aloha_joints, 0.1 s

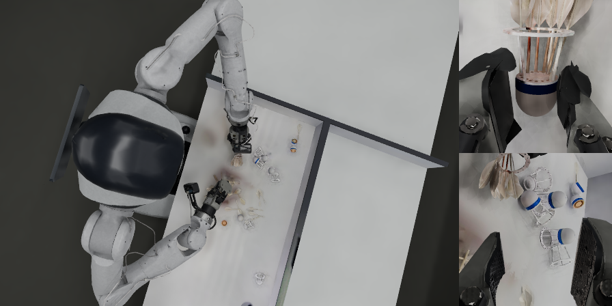R joints -84 -37 47 -117 -128 -18 -22, 267 -15 127, 21 92 -33, 54 17 82, 42. L joints 18 -26 25 -112 44 -8 -9, 288 142 43, 20 -63 -75, -96 -28 -2, 24. Camera 298 -16 1462, -3 9 -100, 96 27 0
[0.317, -0.455, 0.433, -1.955, 0.767, -0.134, -0.152, 0.20, -1.459, -0.645, 0.827, -2.040, -2.230, -0.310, -0.377, 0.35]

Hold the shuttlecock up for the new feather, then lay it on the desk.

[0.321, -0.486, 0.437, -1.951, 0.772, -0.110, -0.193, 0.15, -1.459, -0.645, 0.827, -2.040, -2.230, -0.310, -0.377, 0.36]
